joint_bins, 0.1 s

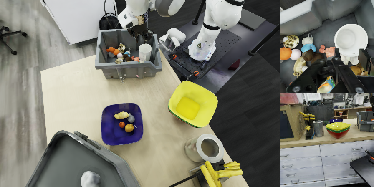R joints -37 -8 15 -131 -9 115 -46, 409 -203 175, -20 -12 -97, -46 89 -1, 38. Camera 818 226 703, -30 -32 -90, -73 69 0

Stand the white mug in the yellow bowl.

128 130 128 128 127 128 127 112
